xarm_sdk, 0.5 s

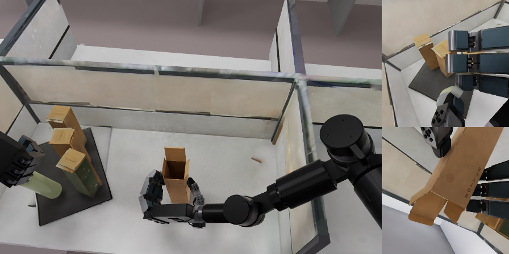R 423 17 147, 100 -3 6, -3 -99 -12, 53, tips -107 -57 137, -125 -131 135, -90 -138 135, -66 -156 128. L 378 472 266, 59 20 -78, 21 -97 -8, 0, tips -112 77 121, -89 86 111, -54 88 103, -34 108 97. Camera 1 -61 1032, 59 5 -81, 9 -100 0
right.set_servo_cartesian([423.4, 16.6, 147.2, -64.1, -82.0, -117.6])
right.set_gripper_position(392)
right.move_thumb(-106.9, -57.3, 136.7)
right.move_index(-124.8, -131.1, 135.2)
right.move_middle(-90.1, -137.9, 134.7)
right.move_ring(-66.1, -156.3, 128.2)
left.set_servo_cartesian([378.3, 472.4, 265.7, -173.9, -38.3, 8.5])
left.set_gripper_position(0)
left.move_thumb(-112.0, 76.6, 120.8)
left.move_index(-89.4, 86.4, 110.8)
left.move_middle(-54.5, 88.2, 102.9)
left.move_ring(-33.9, 107.7, 97.1)

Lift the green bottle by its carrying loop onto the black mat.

right.set_servo_cartesian([426.0, 12.1, 147.0, -64.1, -82.0, -117.6])
right.set_gripper_position(500)
right.move_thumb(-109.3, -56.2, 137.2)
right.move_index(-125.7, -132.7, 138.8)
right.move_middle(-100.9, -152.1, 137.1)
right.move_ring(-76.1, -170.3, 129.7)
left.set_servo_cartesian([356.3, 471.2, 252.1, -174.1, -38.5, 8.6])
left.move_thumb(-111.7, 76.5, 120.9)
left.move_index(-89.8, 86.9, 111.4)
left.move_middle(-54.3, 88.0, 102.7)
left.move_ring(-33.5, 107.1, 96.6)
